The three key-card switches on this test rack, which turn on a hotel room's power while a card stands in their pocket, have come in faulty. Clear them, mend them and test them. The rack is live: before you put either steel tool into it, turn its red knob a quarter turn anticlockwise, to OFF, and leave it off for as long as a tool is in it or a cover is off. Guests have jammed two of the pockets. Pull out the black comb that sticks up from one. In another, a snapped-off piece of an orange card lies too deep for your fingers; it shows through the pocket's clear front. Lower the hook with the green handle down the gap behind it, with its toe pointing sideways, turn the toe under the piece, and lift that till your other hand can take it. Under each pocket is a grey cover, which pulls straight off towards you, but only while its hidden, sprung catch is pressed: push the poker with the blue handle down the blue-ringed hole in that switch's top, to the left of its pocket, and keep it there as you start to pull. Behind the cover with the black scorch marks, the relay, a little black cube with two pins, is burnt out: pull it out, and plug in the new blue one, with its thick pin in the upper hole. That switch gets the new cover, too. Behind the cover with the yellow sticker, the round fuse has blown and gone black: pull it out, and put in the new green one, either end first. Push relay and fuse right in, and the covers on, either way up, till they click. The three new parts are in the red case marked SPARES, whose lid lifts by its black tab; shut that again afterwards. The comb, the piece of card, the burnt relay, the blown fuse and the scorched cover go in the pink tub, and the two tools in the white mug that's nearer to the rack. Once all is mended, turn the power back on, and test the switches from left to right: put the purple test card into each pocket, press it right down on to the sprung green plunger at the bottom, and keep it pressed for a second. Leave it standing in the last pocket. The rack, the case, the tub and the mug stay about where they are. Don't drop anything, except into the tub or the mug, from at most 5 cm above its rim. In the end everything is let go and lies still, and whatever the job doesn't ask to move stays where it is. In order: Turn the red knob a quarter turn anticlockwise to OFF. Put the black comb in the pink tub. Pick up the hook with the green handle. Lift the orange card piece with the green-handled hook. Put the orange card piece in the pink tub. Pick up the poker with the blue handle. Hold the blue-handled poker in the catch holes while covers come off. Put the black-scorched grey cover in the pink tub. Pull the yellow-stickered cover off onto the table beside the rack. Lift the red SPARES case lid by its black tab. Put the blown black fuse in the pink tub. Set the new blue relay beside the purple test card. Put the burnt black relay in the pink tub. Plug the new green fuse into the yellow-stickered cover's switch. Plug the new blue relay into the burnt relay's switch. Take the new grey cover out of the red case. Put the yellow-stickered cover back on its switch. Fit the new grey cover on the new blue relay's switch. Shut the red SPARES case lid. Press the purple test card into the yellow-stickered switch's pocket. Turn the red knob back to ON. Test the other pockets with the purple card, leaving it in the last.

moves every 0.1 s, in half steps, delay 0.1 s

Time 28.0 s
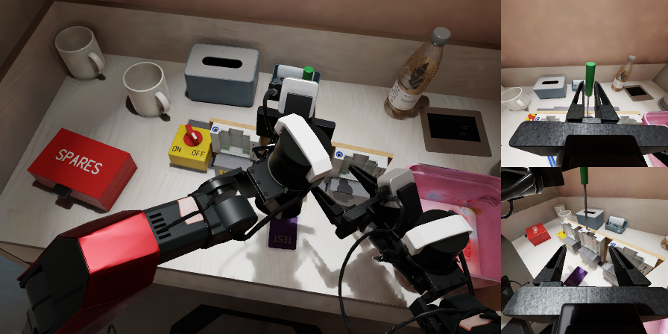C559 R534629322448512585586512550073 L522603345525507597597500475014

R500528508516500488500
R499522504
R498510502
R498504502
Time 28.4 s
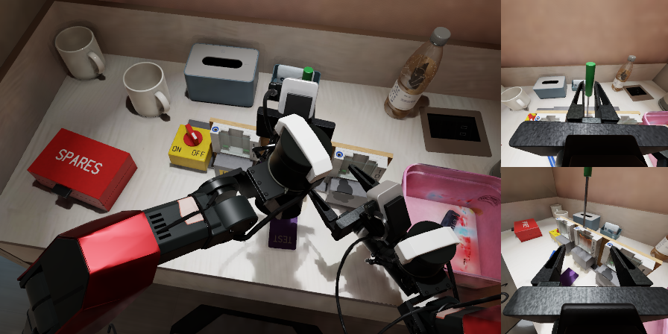C559 R534633323449507586586501551075 L522603345525507597597500475014

hold
L497504497507502496490
L497508495513502495490
L497516495512500499490
L497520497508500500490
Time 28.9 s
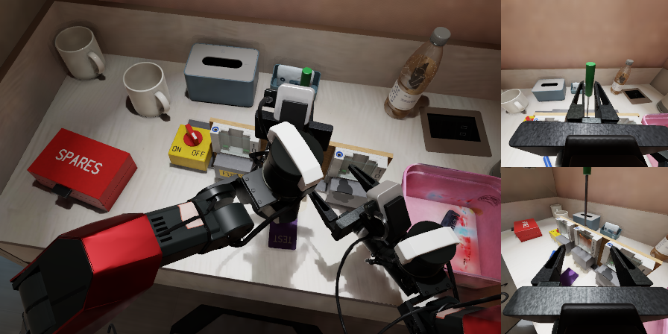C559 R534633323449507586586500551075 L522603344526500597597499474014

L497518497510502498490
L497516497508502500490
L500518498
L500518500
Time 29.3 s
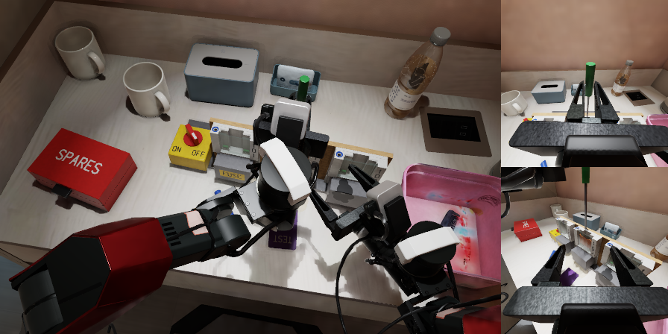C559 R534633323449507586586500551075 L521605343526495596596499474014

L500516500
L503518503
L503518505
L503516505
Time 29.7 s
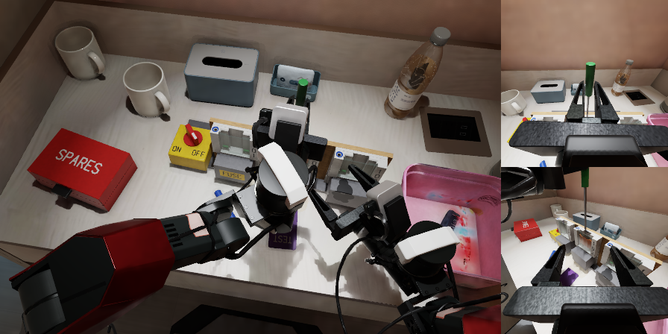C559 R534633323449507586586500551075 L521607343526494596596499474014

L501520506
L501522504
L501520504
L501520504
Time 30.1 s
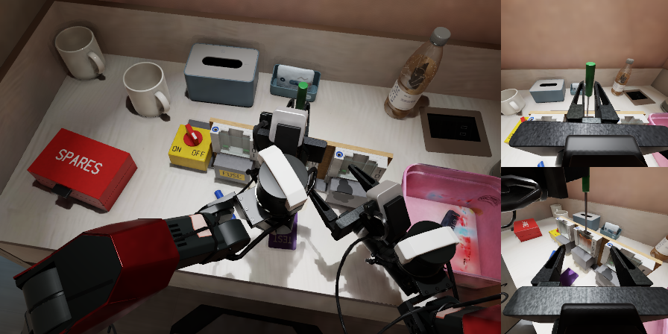C559 R534633323449507586586500551075 L521609344526494596596499474014

L500520502
L500520500
L500520500
L500522498
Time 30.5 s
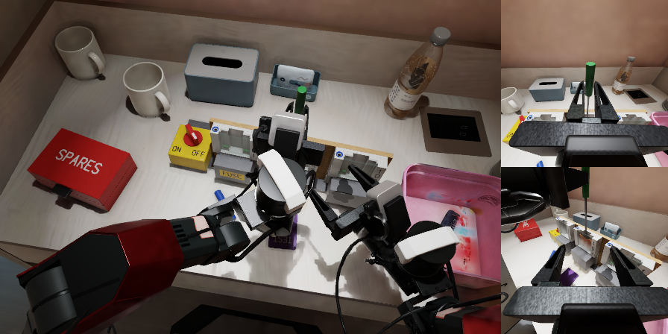C559 R534633323449507586586500551075 L521611344526494596596499474014

L502518498
L502514500
L500508502
L500506502
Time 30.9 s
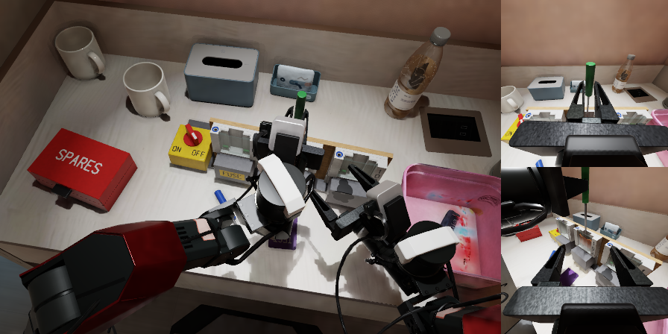C559 R534633323449507586586500551075 L521613343527494596596499473014

L500506502
L500506502
L500506502
L500506502
L500506500
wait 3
